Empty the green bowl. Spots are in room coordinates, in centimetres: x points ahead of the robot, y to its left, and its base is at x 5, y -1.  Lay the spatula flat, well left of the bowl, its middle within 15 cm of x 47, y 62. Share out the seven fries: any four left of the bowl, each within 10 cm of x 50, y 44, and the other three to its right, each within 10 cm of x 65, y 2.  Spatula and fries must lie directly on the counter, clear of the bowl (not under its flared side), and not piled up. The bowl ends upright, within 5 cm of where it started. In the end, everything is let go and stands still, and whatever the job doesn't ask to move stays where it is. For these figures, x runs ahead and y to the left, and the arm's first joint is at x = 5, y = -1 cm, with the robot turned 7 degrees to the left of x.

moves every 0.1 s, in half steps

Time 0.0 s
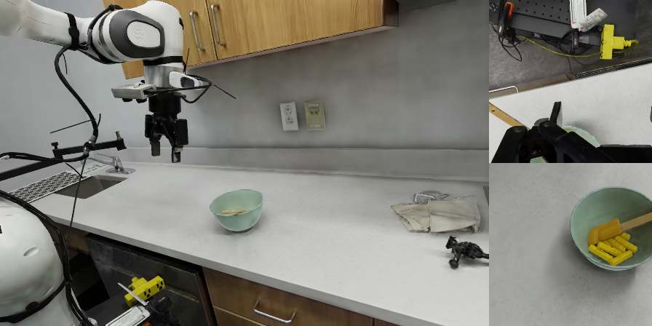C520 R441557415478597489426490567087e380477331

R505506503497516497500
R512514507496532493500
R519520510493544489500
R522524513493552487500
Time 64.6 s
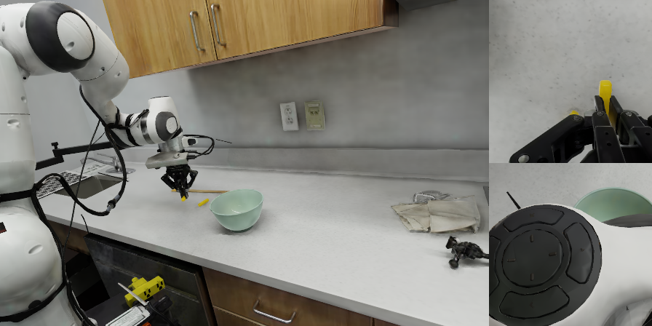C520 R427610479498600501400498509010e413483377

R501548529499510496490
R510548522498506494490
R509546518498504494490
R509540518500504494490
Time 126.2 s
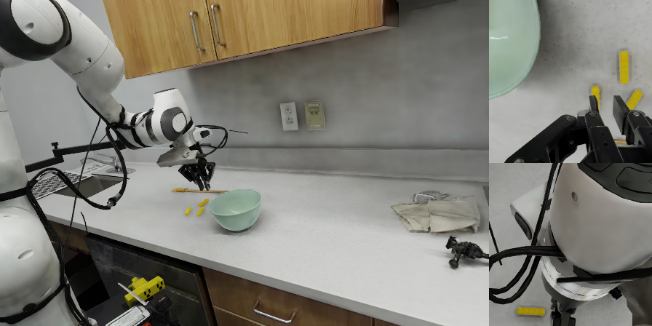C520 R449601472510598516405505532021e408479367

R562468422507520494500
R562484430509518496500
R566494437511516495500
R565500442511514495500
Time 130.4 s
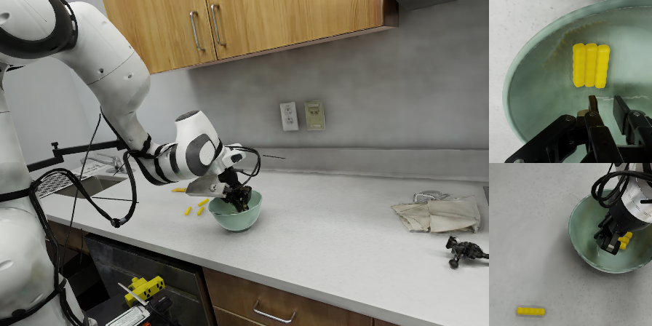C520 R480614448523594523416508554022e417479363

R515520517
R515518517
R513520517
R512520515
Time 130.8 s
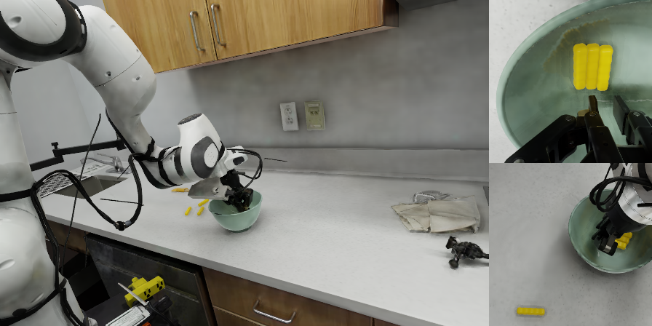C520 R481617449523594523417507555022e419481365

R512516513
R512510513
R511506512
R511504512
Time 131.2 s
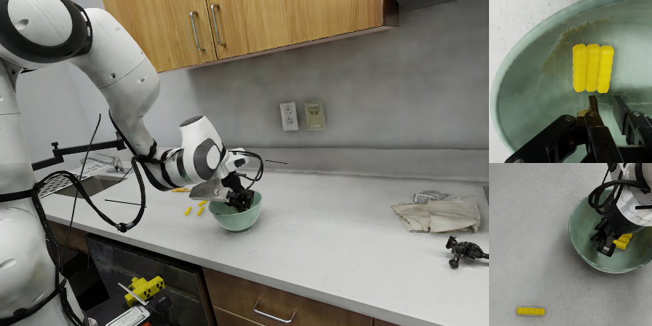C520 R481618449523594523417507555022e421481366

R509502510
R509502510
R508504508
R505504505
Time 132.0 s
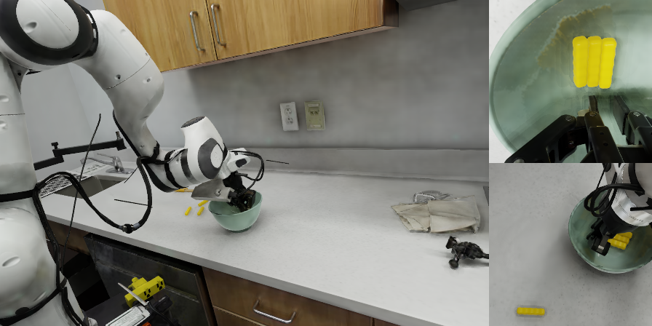C520 R482619451524594523417508556022e422482367

R499498496
R499498496
R499498496
R499498496
R499498496
R498496499
R498496499
R498496499
R498496499
R498496501
R498496501
R498496501
R499496498
R499498498
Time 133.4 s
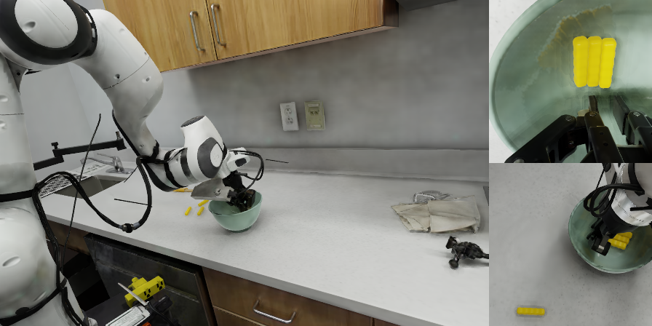C520 R482619451524594523417508556022e422482367

hold
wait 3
R496506493
R495512487
R491516482497500505500
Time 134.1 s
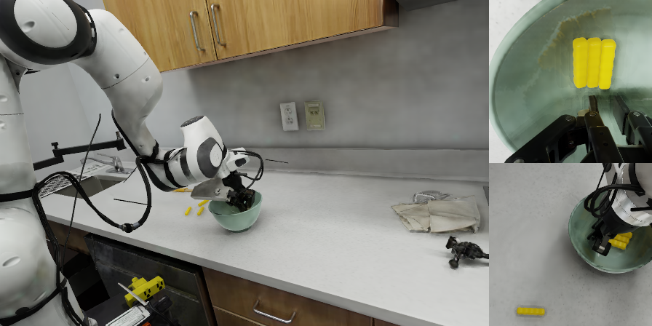C520 R482619450524594522417508556022e421482367

R488518478493500506500
R488516476488500511500
R488512478485498514500
R491506480484496517500
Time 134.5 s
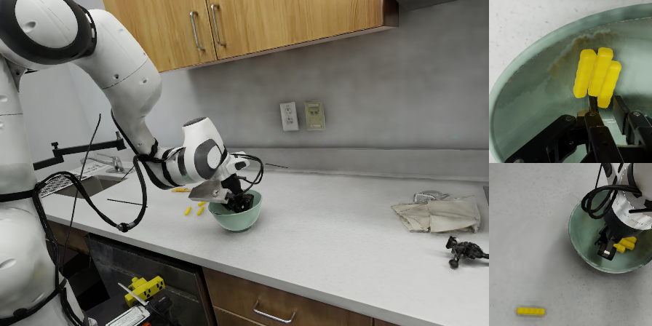C520 R479622447519597516418507556022e421482367

R494502483482496517500
R499500488485496514500
R500502492485496514500
R500506492485496514500
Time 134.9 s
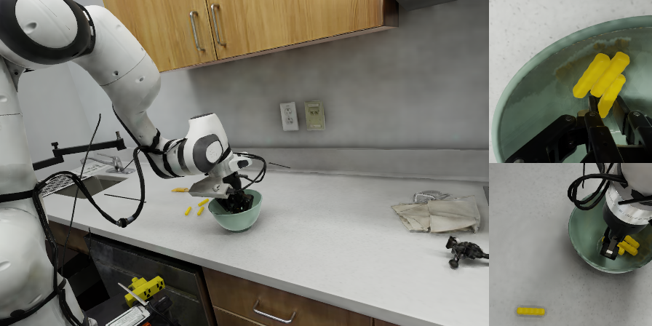C520 R478622444512599507417507555022e421482366

R500506494487496514500
R502506501492496510500
R505508505498498507500
R506510509502498506500
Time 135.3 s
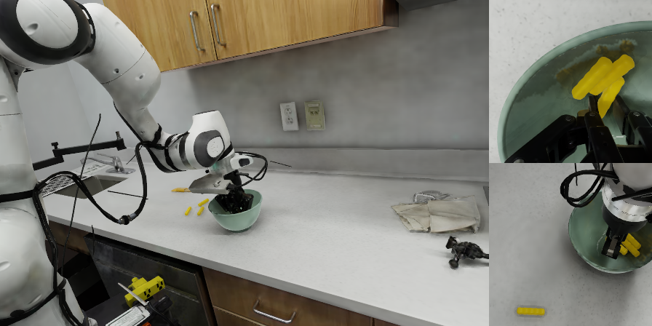C520 R477621442510600501417507555022e421482366

R506510509502498506500
R506510509502498506500
R506510509
R507510511
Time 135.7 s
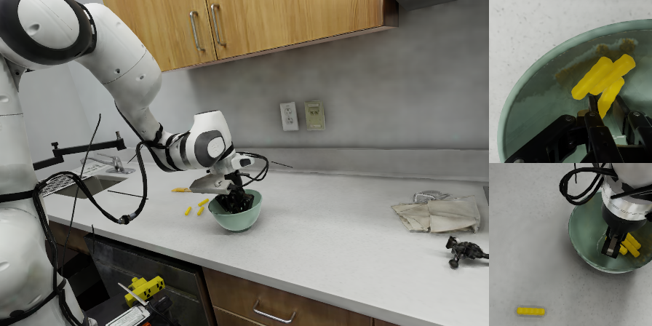C520 R477621443508600502416506554022e421482366

R506510509
R504506507
R501504504
hold
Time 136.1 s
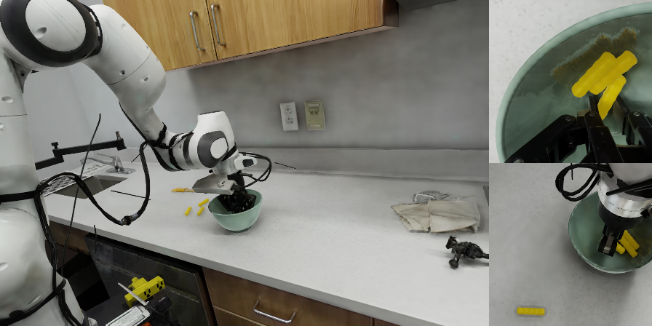C520 R478622444507600502416505554022e423483367

R498504499
R498502499
R498502499
R498502499
R498502499
R498502499
R498502499
R498502499
R498502499502524499500
R498502499504550501500
R498502499504548501500
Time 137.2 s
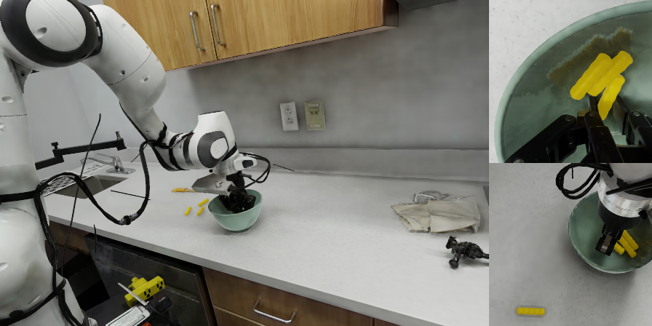C520 R478622444507600503422503563022e423483367

R498502499502534499500
R498502499501518498478
R498502499499512498478
R497502497499508498481
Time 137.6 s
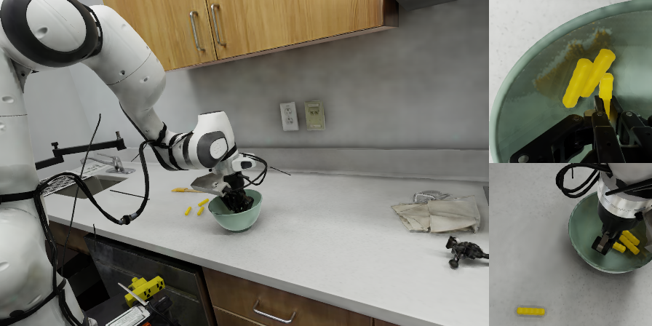C520 R478622444506600503428503569010e423483367

R501502496499508498490
R501500496499506498490
R501500496499504498490
R501500496
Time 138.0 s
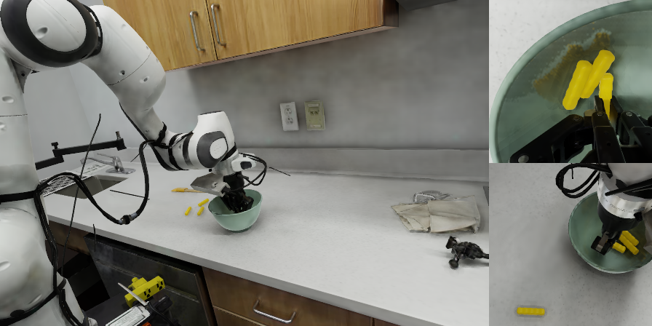C520 R478622444506600503429503570010e423483367

R501500496
R501500496
R501500496
R501500496
R501500496
R501500496
R501500496
R501500496
R501500496
R501500496
R501500496
R497480497
R493458498
R492420494502504499490
R494382491502502501490
R494354493504498501490
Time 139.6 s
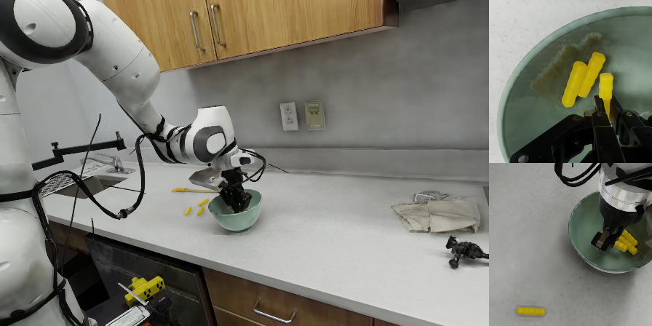C520 R476616444503600503431500572010e419481365

R494340491
R496376491
R497418488
R499458488
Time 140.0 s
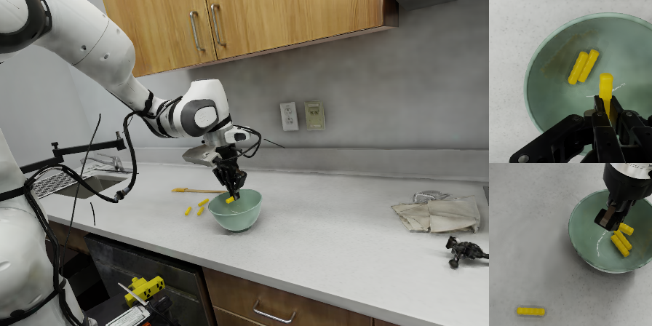C520 R476601444503600505430499572010e409477360

R499480490
R500486492
R500486492
R502486491
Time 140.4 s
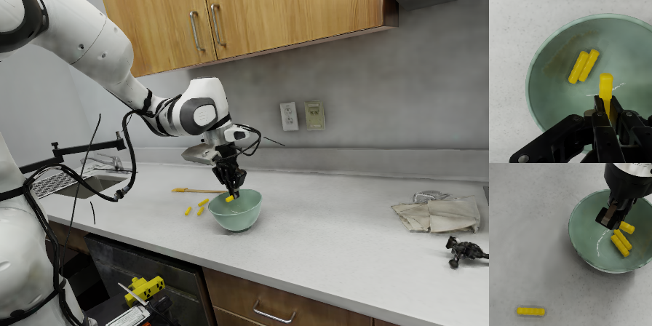C520 R476600444503600505429499571010e408477359

R500488492
R498492494
R497498497
hold
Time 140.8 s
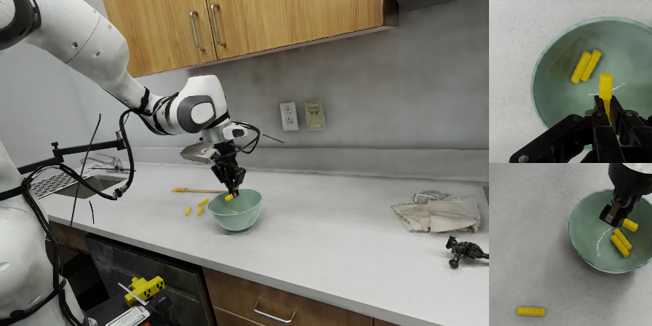C520 R476598443505600505429500571010e407476358

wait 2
R503502503
R503502503
R503502503
R503502503
R501502504
R501502504
R501502504
R501502504
R501502504
R501502504
R501502504
R501502504
R529502492501504502490
R557500481501508502490
R571500478501510502490
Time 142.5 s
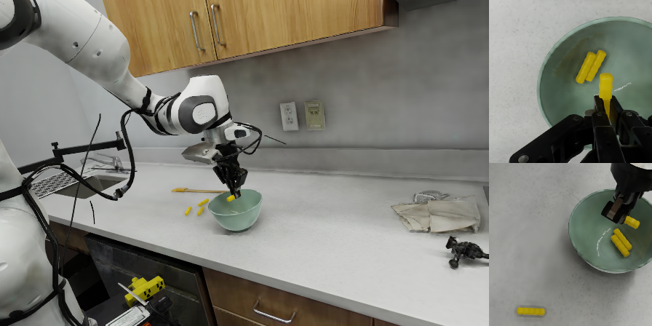C520 R478598441504600505431500573010e408476358

R586500472499510502490
R591502470497508503490
R595502467497508503490
R575502472495506503490
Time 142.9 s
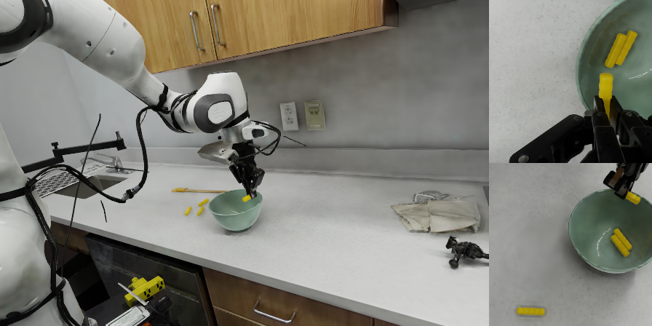C520 R489598437504600506435498576010e412477359

R577506470495506503490
R581510469493506504490
R590514464492508502490
R576512468492506502490
